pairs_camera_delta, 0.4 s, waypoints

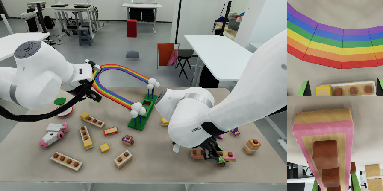R 299 232 593, 71 66 27, 26 -59 77, 41. L -230 10 693, 18 36 92, 85 41 -33, 77. Camera 584, 2 -79 -61

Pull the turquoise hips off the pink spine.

R: position x=+0 y=+0 z=+0 rotation rx=+0.0 ry=+0.0 rz=+0.0 grip=-41 | L: position x=+26 y=-58 z=-87 rotation rx=-0.9 ry=+1.3 rz=+2.3 grip=-8
